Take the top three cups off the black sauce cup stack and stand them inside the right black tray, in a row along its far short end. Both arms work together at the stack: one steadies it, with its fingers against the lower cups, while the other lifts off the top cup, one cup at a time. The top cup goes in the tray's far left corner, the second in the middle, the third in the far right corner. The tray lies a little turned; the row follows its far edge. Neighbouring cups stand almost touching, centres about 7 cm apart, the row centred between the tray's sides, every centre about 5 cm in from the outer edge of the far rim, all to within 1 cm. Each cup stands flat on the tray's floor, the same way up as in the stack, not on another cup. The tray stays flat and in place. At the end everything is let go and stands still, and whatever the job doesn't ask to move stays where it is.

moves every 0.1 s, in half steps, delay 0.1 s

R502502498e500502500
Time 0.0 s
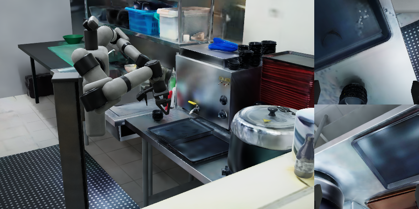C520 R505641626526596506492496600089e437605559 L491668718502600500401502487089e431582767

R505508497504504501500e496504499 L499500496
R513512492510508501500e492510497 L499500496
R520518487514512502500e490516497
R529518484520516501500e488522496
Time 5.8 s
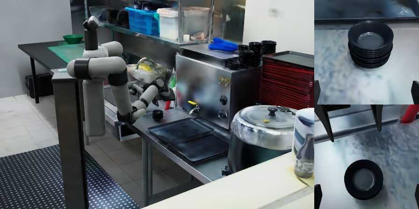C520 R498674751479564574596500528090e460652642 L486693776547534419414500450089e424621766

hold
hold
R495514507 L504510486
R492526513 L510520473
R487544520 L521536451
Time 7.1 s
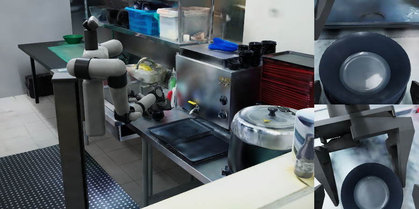C520 R493691758478564574596502527084e456653646 L495703757547535419414499450084e427624764

R504508503 L505500493500500500492
R504506503 L503500496500500500492
R504506503 L502500498500500500492
R504502503 L503500496500500500492
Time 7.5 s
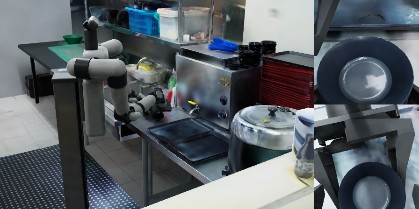C520 R493692758478564574596502527084e456653647 L495703756547535419414499450073e428623764

R504498501 L503500496500500500492
R506496501 L500500498500500500492
R506496501 L500500498500500500492
R504498501 L500500498500500500492
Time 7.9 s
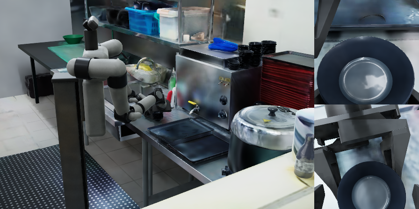C520 R493693758479564574596501527084e456653647 L496703756547535419414499450063e428623764

L500500498500500498495
L500500500500500500495
L500500500500500500506
hold
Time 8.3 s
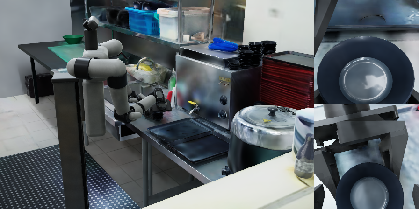C520 R494692759479564574596500527084e456653647 L496703756547535419414499450062e428623764

R500500500500498500495
R500500500500498500495
R500500500498500500492
R500500500498500500492
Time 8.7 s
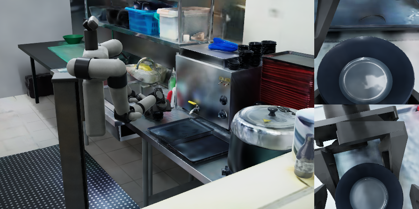C520 R494692759479564574596500527078e456653647 L496703756547535419414499450062e428623764

R500500500500500500492
R500500500500500500492
R498502500500500500492
R498502500500500500492
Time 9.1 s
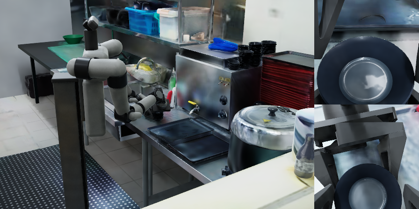C520 R494692759479564574596500527065e456652647 L496703756547535419414499450062e428623764

R498502498500500500492
R498502498500500502495
R500500500500500500495
R500484500500500500506
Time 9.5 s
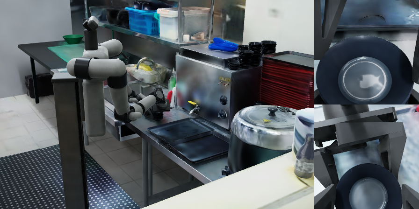C520 R494692759479564574596500527062e456652647 L496703756547535419414499450062e428623764

R500470500
R506458489
R513448480
R526462459
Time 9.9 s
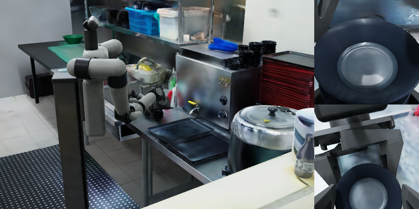C520 R495685757479564574596500527062e457652645 L496703756547535419414499450062e428623764

R532478446
R532492446
R524496457
R509494481
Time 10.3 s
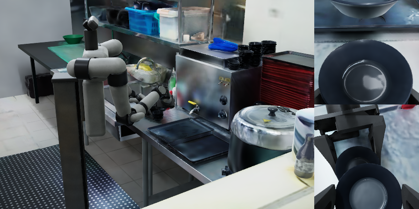C520 R501682749479564574596500527062e458653640 L496703756547535419414499450062e428623764

R501494494
R500496498
R500496498
R500496498
R500496500
hold
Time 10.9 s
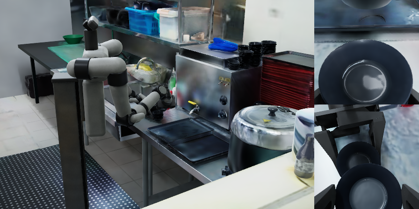C520 R501682747479564574596500528062e459653638 L496703756547535419414499450062e428623764

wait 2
R510498483500506500500
R521496467500512500500
R539500439500520500500
R546506418498526502500
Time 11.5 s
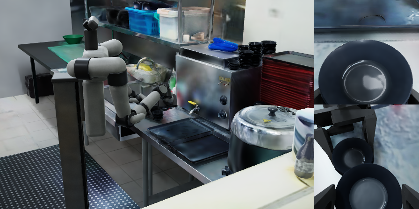C520 R506679741484564575598499521062e457655634 L496703756547535419414499450062e428623764

R557508399498534502500
R562506394498536500500
R562506392500538500500
R560506391500538502500
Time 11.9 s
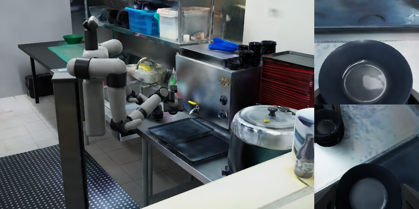C520 R519678720504564577600499496062e453658625 L496703756547535419414499450062e428623764

R558506393498536502500
R560504393498536502500
R565504398500536500500
R567508400500536500500
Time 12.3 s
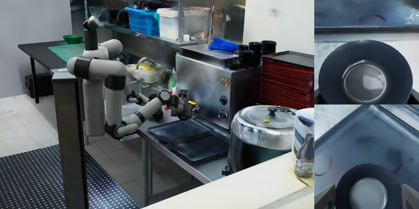C520 R533677698523564573595499470062e448660620 L496703756547535419414499450062e428623764

R562522434500524502500
R561532466500514502500
R549532495
R539520508
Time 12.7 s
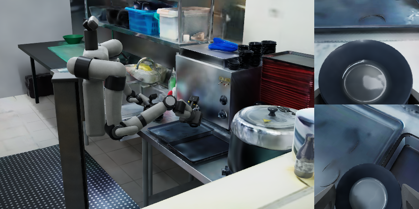C520 R545683688531565569591501458062e449661621 L496703756547535419414499450062e428623764

R529512508
R521512507
R511508506
R505502505
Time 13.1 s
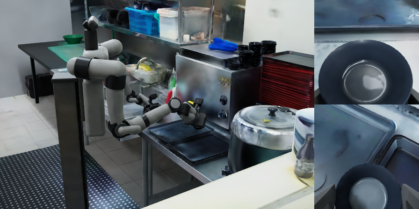C520 R549685689532565569591501458062e451660623 L496703756547535419414499450062e428623764

R503500505
R503500505
R502502502
hold
hold
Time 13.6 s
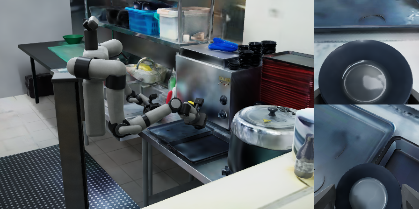C520 R549685689532564569591501458062e452660624 L496703756547535419414499450062e428623764

hold
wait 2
R514510504
R529520506
R549532509
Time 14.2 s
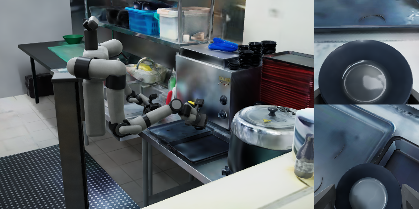C520 R551688690531565569591501458062e454659625 L496703756547535419414499450062e428623764

R565534511
R559530512
R549524513
R535516513
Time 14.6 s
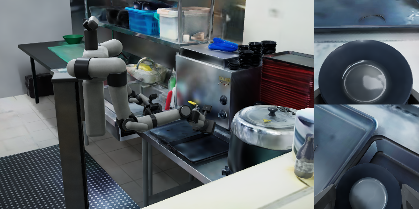C520 R562696691532565569591501458062e461655630 L496703756547535419414499450062e428623764

R525516508
R517510507
R514510504
R510504503
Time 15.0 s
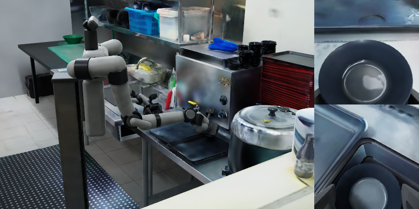C520 R566699692532565569591501458062e465652632 L496703756547535419414499450062e428623764

R508504501
R506500501
R504498501
hold
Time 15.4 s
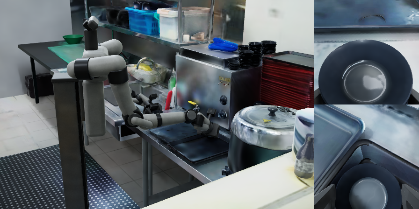C520 R567700693532564570591501458062e466651633 L496703756547535419414499450062e428623764

hold
R502500498500500500514
R500502498500500500507
hold
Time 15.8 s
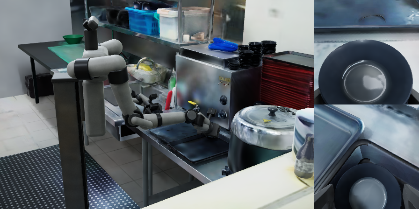C520 R567700693532564570591501458072e467651633 L496703756547535419414499450062e428623764

hold
R500480502
R500460502
R479438517500494500500
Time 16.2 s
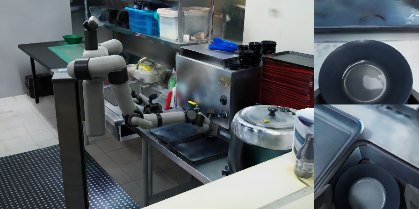C520 R567698693532564570591501457069e466651633 L496703756547535419414499450062e428623764

R457430532500488500500
R425456556498480500500
R405488571498476502500
R392508577497474504500
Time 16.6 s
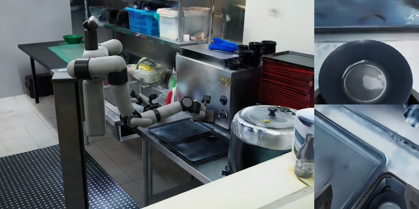C520 R558684703526563573595498468069e464653631 L496703756547535419414499450062e428623764

R394508574497474504500
R398498574498472502505
R398494578498472502505
R400496579498472502505
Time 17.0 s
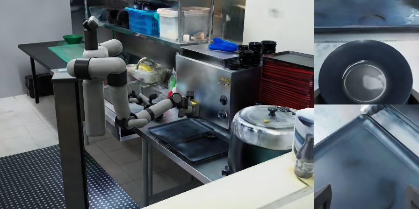C520 R534684723508564577600499490073e459655632 L496703756547535419414499450062e428623764

R400496579500474502500
R402494581500474502500
R399492585500472502500
R401496583498472502500
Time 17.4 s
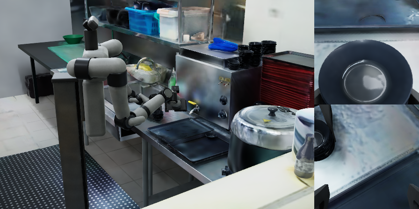C520 R516682738495563577600499508075e458655635 L496703756547535419414499450062e428623764

R404494581498474502500
R423506570498480500504
R443520559500484500505
R469536536500492500500
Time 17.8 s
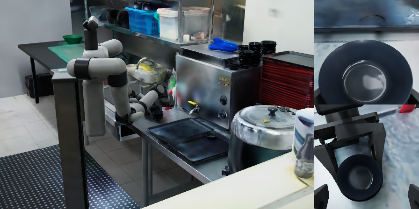C520 R497683754480564574597500526078e457653643 L496703756547535419414499450062e428623764

R480542523
R488536514
R492528511
R497518508
